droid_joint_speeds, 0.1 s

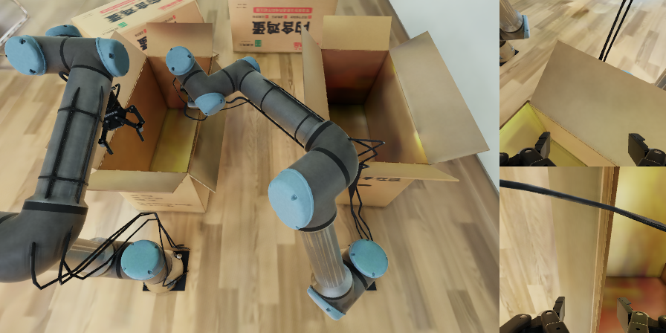R joints 130 -61 61 -113 -110 38, 584 185 346, 51 -3 -86, 5 100 -1, 61. L joints 85 -99 82 -41 -110 -29, 266 367 442, -52 -30 -80, -50 87 0, 87. Camera -182 -3 1037, 53 2 -85, 0 -100 -2

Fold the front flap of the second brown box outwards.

[-0.13, -0.24, 0.01, 0.14, 0.04, -0.14, 0.00, 0.00, -0.01, 0.01, 0.00, 0.00, 0.00, 0.00]
